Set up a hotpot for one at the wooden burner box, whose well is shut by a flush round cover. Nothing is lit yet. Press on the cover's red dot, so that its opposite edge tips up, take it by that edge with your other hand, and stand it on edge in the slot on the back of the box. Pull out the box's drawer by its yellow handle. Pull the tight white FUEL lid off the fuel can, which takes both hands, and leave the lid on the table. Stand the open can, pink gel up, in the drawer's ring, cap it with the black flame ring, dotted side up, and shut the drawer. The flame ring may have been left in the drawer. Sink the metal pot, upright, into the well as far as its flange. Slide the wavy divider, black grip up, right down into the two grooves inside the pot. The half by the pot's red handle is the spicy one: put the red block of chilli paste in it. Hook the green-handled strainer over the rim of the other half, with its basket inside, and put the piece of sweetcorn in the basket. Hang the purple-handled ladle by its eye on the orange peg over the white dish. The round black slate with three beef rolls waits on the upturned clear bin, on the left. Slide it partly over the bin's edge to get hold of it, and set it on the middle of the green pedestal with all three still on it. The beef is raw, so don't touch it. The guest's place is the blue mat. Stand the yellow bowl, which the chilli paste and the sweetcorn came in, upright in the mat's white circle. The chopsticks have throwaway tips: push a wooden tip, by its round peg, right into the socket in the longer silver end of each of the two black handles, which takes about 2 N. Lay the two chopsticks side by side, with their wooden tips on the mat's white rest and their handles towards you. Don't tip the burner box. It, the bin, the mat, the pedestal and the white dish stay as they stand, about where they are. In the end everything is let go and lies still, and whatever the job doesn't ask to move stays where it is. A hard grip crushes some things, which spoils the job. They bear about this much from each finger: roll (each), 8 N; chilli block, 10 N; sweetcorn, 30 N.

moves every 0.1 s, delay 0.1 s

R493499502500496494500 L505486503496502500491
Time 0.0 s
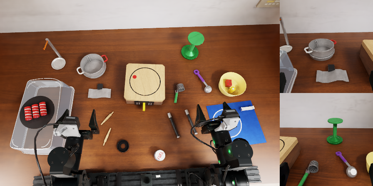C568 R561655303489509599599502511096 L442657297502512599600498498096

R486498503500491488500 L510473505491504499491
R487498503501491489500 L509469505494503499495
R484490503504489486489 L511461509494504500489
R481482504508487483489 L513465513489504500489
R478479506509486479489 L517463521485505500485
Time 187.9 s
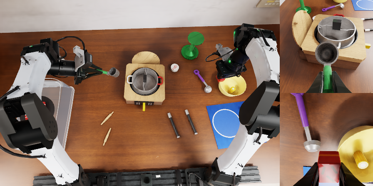C568 R584676339497600498597503524025 L457656336588546515517500401011

R451455505510475503500
R449457507510474504500
R462462505509480504500
R463466504509480504500
R460466503509479504500
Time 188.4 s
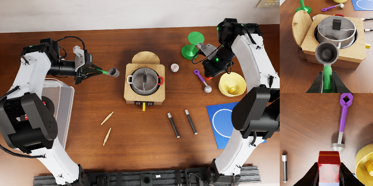C568 R568670339495600498587505548025 L457656336588546515517500401011

R464467503508482504500
R460465504510481505500
R458466505511479505500
R464468504510482505500
R459468503510480505500
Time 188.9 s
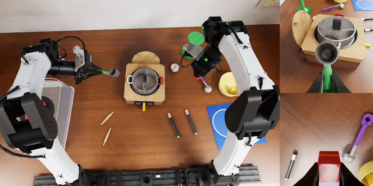C568 R555667338494600498573506568025 L457656336588546515517500401011

R457470501509479505500
R464471500509483505500
R460475499508481505500
R458477498507479506500
R464477499507482505500
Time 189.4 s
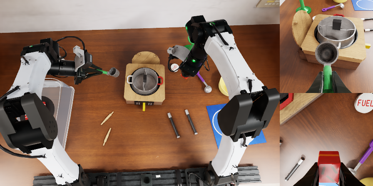C568 R542665338492600499556505583025 L457656336588546515517500401011

R460480499506481506500
R458485499505479505500
R464487500505482505500
R460493499504480505500
R459495499504480504500
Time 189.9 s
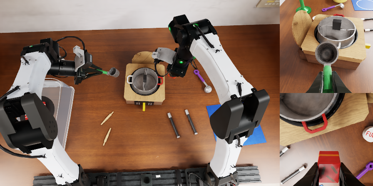C568 R528663336490599501535502594025 L457656336588546515517500401011

R464494500503483504500
R465495499503483504500
R470496500503485504500
R472497499502486504500
R473497499502487504500
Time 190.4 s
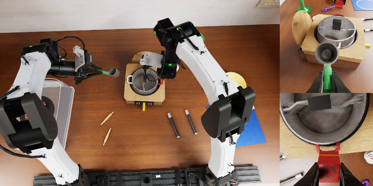C568 R518665335490599500516502599025 L457656336588546515517500401011

R479494500502490504500
R483495501502493504500
R486496503503495504500
R487499503503496504500
R487501502502496504500
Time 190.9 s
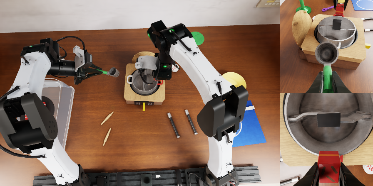C568 R514667335490599499508502600025 L457656336588546515517500401011

R489504498500496503500
R489505498500496503500
R489504497500496503500
R490501497499497503500
R490499497499497503500
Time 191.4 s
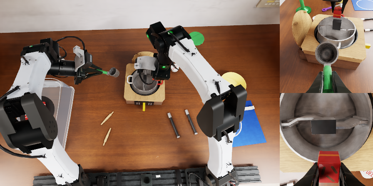C568 R513669336489599501507500600025 L457656336588546515517500401011

R490498497500497503500
R490497497500497503500
R491496497500497503500
R492496498500498503500
R495496500
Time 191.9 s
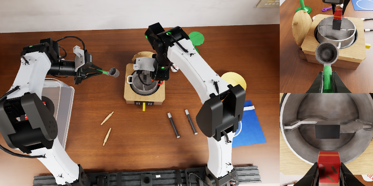C568 R512670336488599500505501600025 L457656336588546515517500401011

R497497501
R498497501
R499497501
R499497502
R499497502
R500497502
R500497502
R500498501
R500498501
R500498501
R500498501
hold
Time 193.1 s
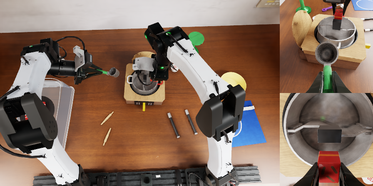C568 R510669336486599500504501600025 L457656336588546515517500401011

hold
hold
R498507498499500499500
R496514496498500499500
R497514495
R499520493496500498500
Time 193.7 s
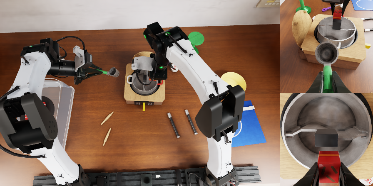C568 R509669336485599502504499600025 L457656336588546515517500401011

R501523493496501497500
R501524494496501498500
R503521493495501497500
R503520493496502497500
R503522494496502498500
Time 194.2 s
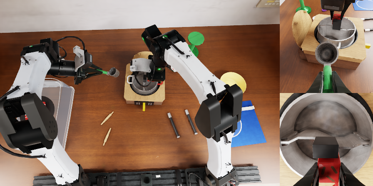C568 R507672337484599503503498600025 L457656336588546515517500401011

R503524494496502497500
R503522494496502497500
R503521494496502498500
R503520494496502498500
R503518493495501497500
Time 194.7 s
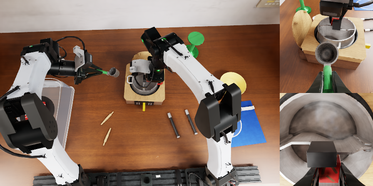C568 R507675338484599504503497600025 L457656336588546515517500401011

R503515492495501497500
R503515493495501497500
R503514493495501498500
R503514493495501498500
R503512493496501498500
R503509493497501498500
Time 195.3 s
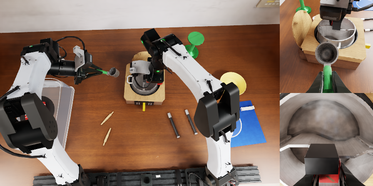C568 R507677337485599502503498600025 L457656336588546515517500401011

R502506496
R501503498
hold
hold
hold
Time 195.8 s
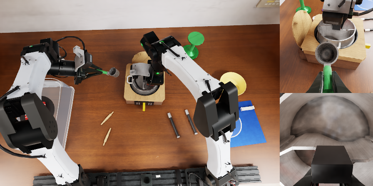C568 R507680336486599500504501600025 L457656336588546515517500401011

hold
hold
hold
R500499502
R500498502
R500499501
R500498502
R500498501
R500499501
hold
hold
hold
R500499501500500500504
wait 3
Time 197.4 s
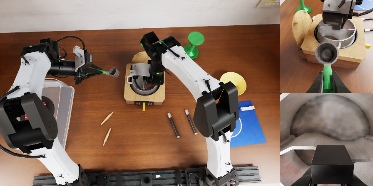C568 R508680335486599500504501600028 L457656336588546515517500401011

hold
hold
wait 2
R502488505502501501500 L515500500501504500490
R504477509503501502500 L530500501501509500490
R504480508503501502500 L527500501501508500490
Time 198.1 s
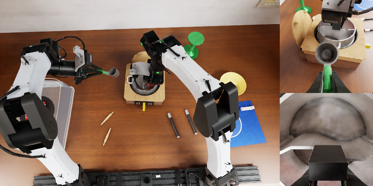C568 R507679336486599501504500600028 L457656336588546515517500401011

R503477508503501502500 L535500500501510500490
R505474507503501502500 L539500500500511499490
R505469511505501503500 L542499501500512499490
R520477503501505500500 L539503501500511499490
R534483494498508497500 L530506502501508499490
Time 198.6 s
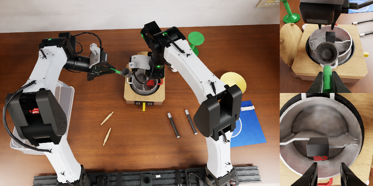C568 R507669339484599505505496600028 L472656337589546502502501400011

R543484488496511496500 L523508503501506499490
R534484490498509497500 L516505503501504499490
R535486491500511498508 L512510501500503499490
R540492491500513498508 L508516499
R538494490499513498500 L507517498499502499490
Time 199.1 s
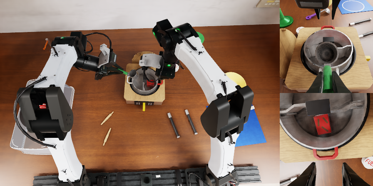C568 R519667336489599500515502599034 L478659338589546498497501400011

R541494496501515499500 L507515494497502499490
R542495497502516500500 L507511494497502499490
R535494497502514500500 L507508494498502499490
R538494497502515499500 L507507494
R540495496502516499500 L507507494
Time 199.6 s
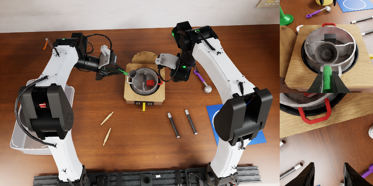C568 R534668335491600500533503595036 L478661338589546498497501400011

R534495495502513499500 L507507494
R538495496502514499500 L506505496
R540496495502515499500 L505503498
R534495495502513499500 L502501499
R537497495501514499500
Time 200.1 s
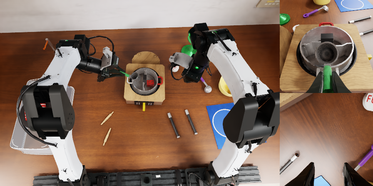C568 R548670335493600500549503587036 L479663337589546495495500400011

R539500495501515499500
R534500494501513499500
R537499493501515498506
R539498494501515498506
R533496494501513498500
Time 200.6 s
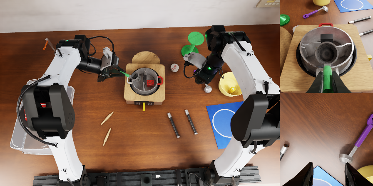C568 R561672334494600499563504578040 L479663337589545495495500400011

R537497494502514498500
R539498493501515498500
R533498493501513499500
R537496495502514498500
R539496497502515498500
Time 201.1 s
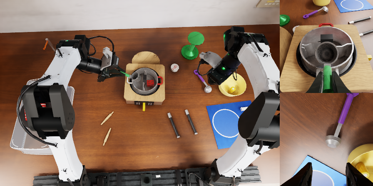C568 R575673334496600500576503565041 L479663337589545495495500400011

R534496498502513498500
R537497498502514498500
R540499499502515498500
R534500499501513498500
R535503499500514498500
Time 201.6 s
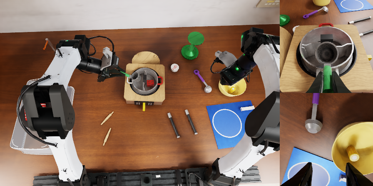C568 R588673332498600501586501551041 L479663337589545495495500400011

R532505500500513499500
R530504499501513499500
R527507497500511500500
R522507498500509500500
R518509499499508500500
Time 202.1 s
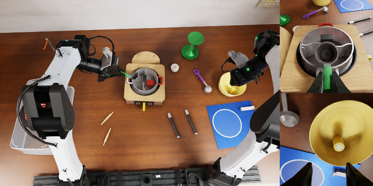C568 R599675332499600500592501538041 L479663337589545495495500400011

R514507499500506500500
R510506500501505499500
R508506501501503499500
R506509499
R506512498
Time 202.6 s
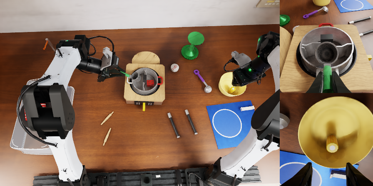C568 R602677332499600500594501534041 L479663337589545495495500400011

R505513496
R504512494
R504511492498503500500
R504510492498503500500
R503509492498502500500
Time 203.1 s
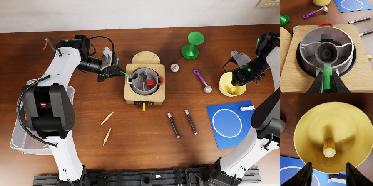C568 R602679334499600502594500534041 L479663337589545495495500400011

R503508492498502500500
R503507492498502500500
R503504493
R503502496
R501500499
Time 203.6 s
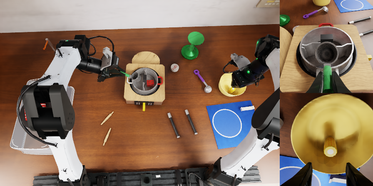C568 R603681332499600500595501532041 L479663337589545495495500400011

hold
R500498500
R500498500
R500498500
R500498501
R500498501
R500498501
R500498501
R500498501
R500498500
R500498500
R500498500
R500498500
R500498500
R500498500
R500498500
R500498500
L500503499
L500506498
L500506498
L500506500
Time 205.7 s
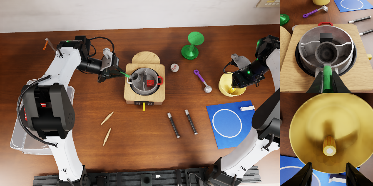C568 R603681332500600500595500532041 L479664337589545495495500400011

L500507501
L500506501501501500490
L500505500
L500502500
hold
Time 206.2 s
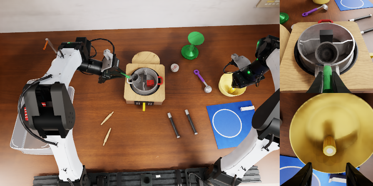C568 R603681332500600500595500532041 L480666337589545495495500400011

hold
L500500499501500502490
L501499498501500504490
L502499498501500505490
L502499498501500505490
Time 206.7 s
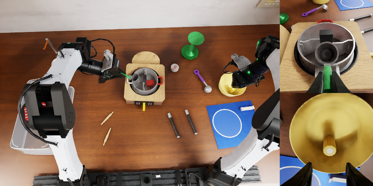C568 R603681332500600500595500532041 L480666337589545495494500400011

L503499498501500506490
L504500497501500507490
L505498498502500514490
L504492501504499521490
L506494500503499527490
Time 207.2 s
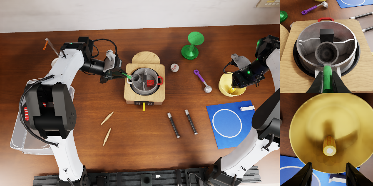C568 R603681332500600500595500532041 L481667337587549495494501400011

L506496500502499530490
L504498501501498528490
L503499501502498525490
L503499500502498522490
L503499500502498520490
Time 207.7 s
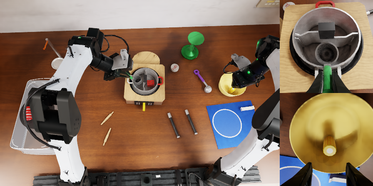C568 R603681332500600500595500532041 L484667337569572495493500400011

L502499500502498515490
L500499500501498511490
L500500499501499508490
L499500500501499506490
L499500500501499506490
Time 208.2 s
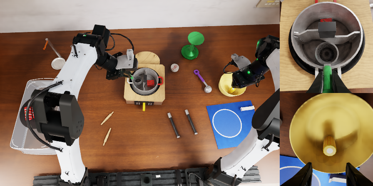C568 R603681332500600500595500532041 L485667337562579496494500400011

L499500500501499506490
R500511498499500501500 L499500499501499506520
R499522496498500501500 L499500499501500506520
R501530499 L499499499501500505515
R503534502500500500500 L497497501501499503500
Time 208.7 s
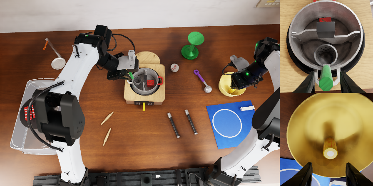C568 R603684331500600500595500532041 L485668336559581496493500400030

R503527502 L490489507503498501500
R501522496496500502500 L487483511504498500500
R500516497496500502500 L487479515506498499500
R500515498496500502500 L487483514506498498500
R500515498496500501500 L487487507503499499500
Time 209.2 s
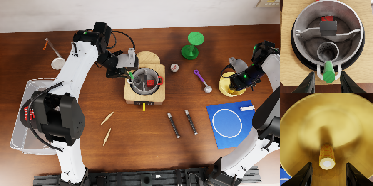C568 R604688332501600503595498531041 L484665338557582498494501400030

R500515498496500501500 L489487502
R500512499497500501500 L491485502502501499500
R500506500 L491485502
L491486503502501499500
R501499502 L491487502
